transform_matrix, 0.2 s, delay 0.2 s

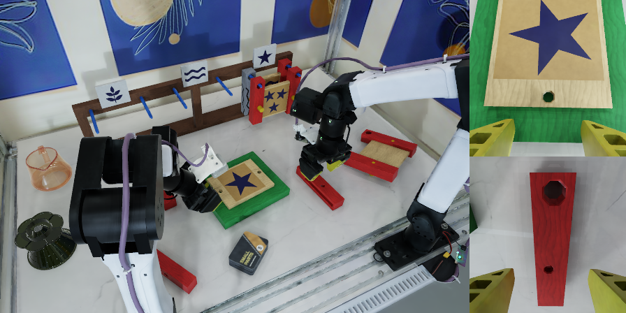R 236 -186 62, -1 0 -100, 12 -99 0, 57. L 299 96 46, 9 -63 -77, -99 -15 0, 51. Camera -200 257 693, 65 -29 -70, -41 -91 0
right matrix: 0.993 0.116 -0.010 0.236 0.116 -0.993 -0.005 -0.186 -0.011 0.003 -1.000 0.062; gripper: 0.057
left matrix: 0.118 -0.989 0.091 0.299 -0.762 -0.149 -0.630 0.096 0.637 0.005 -0.771 0.046; gripper: 0.051

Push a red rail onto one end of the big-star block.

right matrix: 0.993 0.119 0.003 0.237 0.119 -0.993 0.000 -0.186 0.003 0.000 -1.000 0.040
left matrix: 0.118 -0.989 0.092 0.299 -0.762 -0.149 -0.630 0.096 0.637 0.004 -0.771 0.046; gripper: 0.050
